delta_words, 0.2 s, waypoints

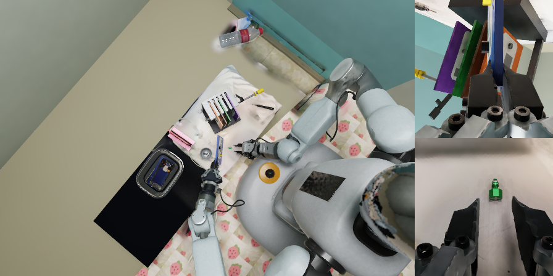R 134 1252 78, -67 74 9, 13 1 99, 22. L 38 1148 25, 21 50 84, -96 26 9, 5. Camera 1286, 0 99 10, 100 0 0

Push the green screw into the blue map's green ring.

R down 5 away 1 tipaway 0 open 1 L right 0 tipaway 0 close 5
